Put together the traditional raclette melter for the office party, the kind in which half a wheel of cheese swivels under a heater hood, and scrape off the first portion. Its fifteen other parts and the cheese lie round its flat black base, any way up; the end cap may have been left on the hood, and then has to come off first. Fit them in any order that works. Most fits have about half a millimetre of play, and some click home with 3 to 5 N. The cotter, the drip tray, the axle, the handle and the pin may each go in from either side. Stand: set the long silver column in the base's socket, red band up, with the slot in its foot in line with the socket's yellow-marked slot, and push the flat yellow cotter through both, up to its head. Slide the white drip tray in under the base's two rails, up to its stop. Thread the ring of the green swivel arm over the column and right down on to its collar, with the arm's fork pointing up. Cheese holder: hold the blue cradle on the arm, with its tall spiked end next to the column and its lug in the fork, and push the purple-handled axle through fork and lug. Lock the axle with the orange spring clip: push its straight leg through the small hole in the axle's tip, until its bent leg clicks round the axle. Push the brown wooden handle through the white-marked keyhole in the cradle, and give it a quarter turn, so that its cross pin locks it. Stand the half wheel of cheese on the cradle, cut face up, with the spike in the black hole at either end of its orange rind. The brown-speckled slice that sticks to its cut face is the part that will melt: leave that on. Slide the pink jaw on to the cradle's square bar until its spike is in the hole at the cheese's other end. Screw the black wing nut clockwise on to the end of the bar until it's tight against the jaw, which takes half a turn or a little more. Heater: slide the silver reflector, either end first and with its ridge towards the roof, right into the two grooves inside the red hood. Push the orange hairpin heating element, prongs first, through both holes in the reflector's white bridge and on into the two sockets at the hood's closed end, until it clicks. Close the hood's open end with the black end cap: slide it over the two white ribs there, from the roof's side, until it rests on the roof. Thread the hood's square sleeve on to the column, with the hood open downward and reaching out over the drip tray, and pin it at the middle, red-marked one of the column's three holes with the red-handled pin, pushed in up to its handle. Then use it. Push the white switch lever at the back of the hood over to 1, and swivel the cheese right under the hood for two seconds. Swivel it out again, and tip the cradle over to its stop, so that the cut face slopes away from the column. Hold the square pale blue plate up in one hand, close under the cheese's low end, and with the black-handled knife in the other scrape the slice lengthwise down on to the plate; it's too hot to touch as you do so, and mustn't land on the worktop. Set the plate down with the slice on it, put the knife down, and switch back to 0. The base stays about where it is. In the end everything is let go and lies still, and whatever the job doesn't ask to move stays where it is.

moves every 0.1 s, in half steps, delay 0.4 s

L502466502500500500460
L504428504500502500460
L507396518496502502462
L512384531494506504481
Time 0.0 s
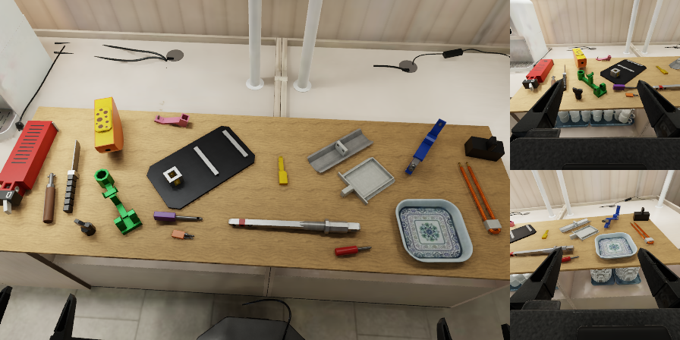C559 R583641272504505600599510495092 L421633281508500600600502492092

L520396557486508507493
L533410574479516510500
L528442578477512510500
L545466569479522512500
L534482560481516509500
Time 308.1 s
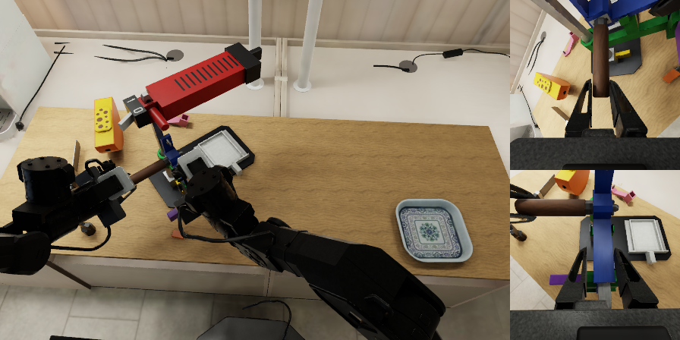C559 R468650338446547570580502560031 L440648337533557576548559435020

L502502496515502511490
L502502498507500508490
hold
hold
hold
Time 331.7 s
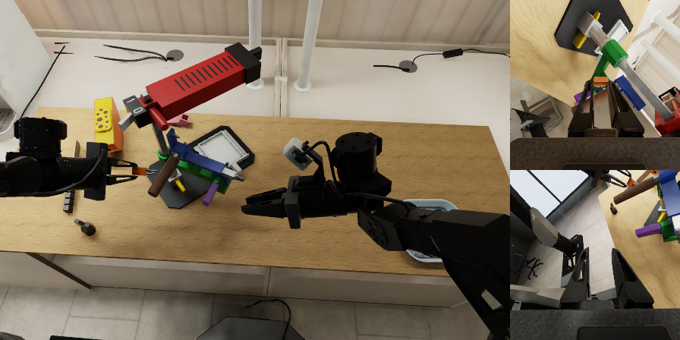C559 R497631315403523502515559579025 L440645344553569549507439579016

R498502496 L548490477506512502490
L556492472506514504490
L562490470506514502490
L562490466508514499490
L561492462508516501490
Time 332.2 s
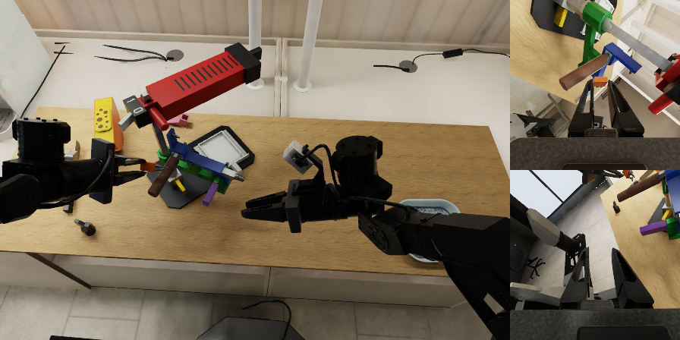C559 R497632314403523501515560579025 L450637338555565552515430570016

L565492457506516502490
L544490471504510500490
L542492467506512500490
L546492463506512500490
L551492456506514498490
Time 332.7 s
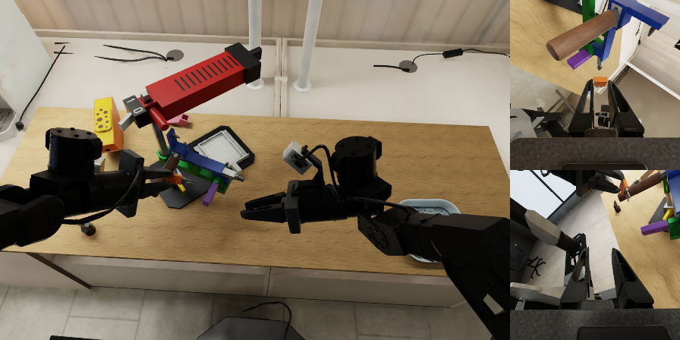C559 R497632314403523501515560579025 L464636331560563549524427564016

L540492465506512498490
L530494470504508500490
L522494476504506500490
L521492479504506498490
L515494483502504498490
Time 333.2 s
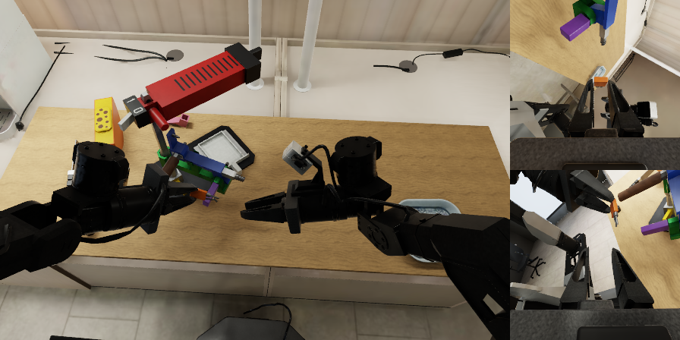C559 R497632314403523501515560579025 L476634322566560544530424558016

L511496485502504500490
L511496489
L511494489504504500490
L511494487
L509496489
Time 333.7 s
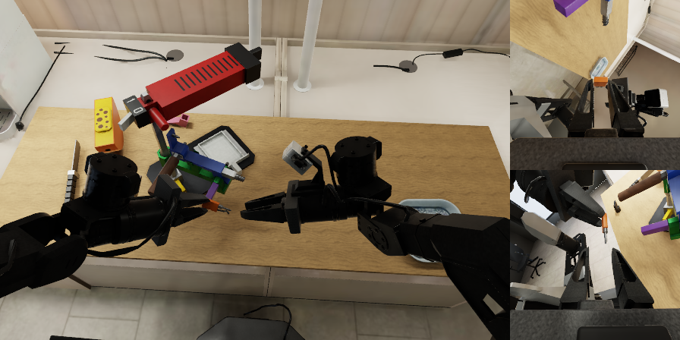C559 R497632314403523501515560579025 L481634317569559542532423556016

L506496494
L502496498
hold
hold
hold
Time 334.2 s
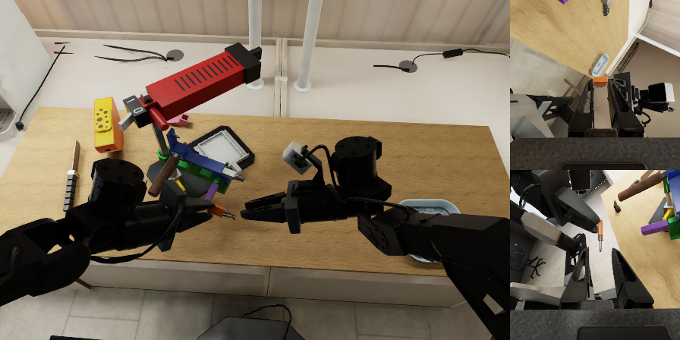C559 R497632314403523501515560579025 L483633315569559542533423554016

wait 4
R482504503500498500500
R468506504498496498500
R464510507
R478508506
R484508503
R482506503
R482508501
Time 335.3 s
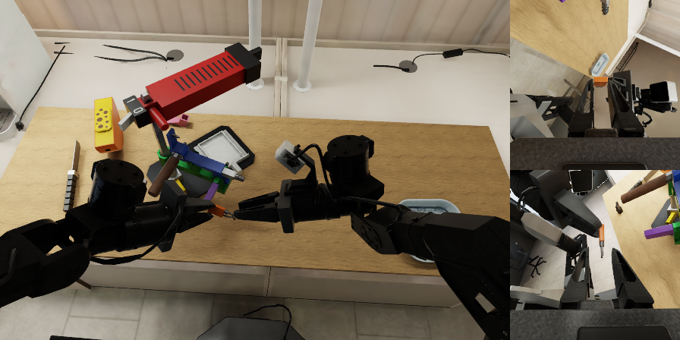C559 R492632314403523499513560579025 L483633315569559542533422554016

R482508501
R484506503
R484506503
R486506503
R490504503
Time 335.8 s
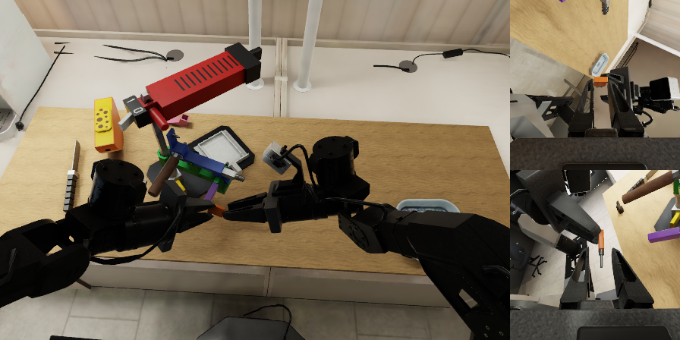C559 R488633314403523499514561578025 L483633315569559542533422554016

R496502502
R498502502
R498504502
R500502502
R500502502
